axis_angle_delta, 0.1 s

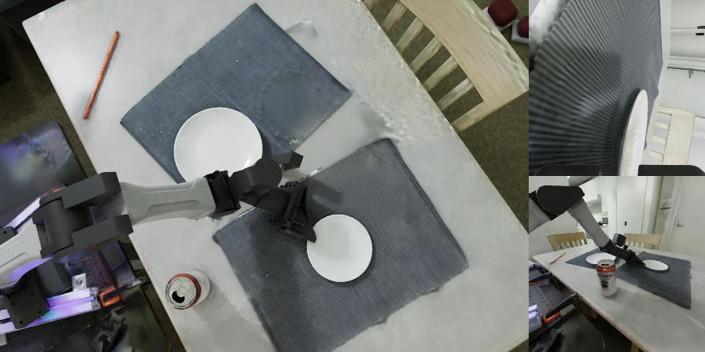R 560 -236 21, 58 -71 -40, 28 -29 92, 3. Camera 469 -217 836, 9 18 -98, 86 -50 -1

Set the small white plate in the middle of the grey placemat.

position: 0.9 -0.1 0.1; rotation: 0.98 0.05 0.17 2.4; gripper: 0.0
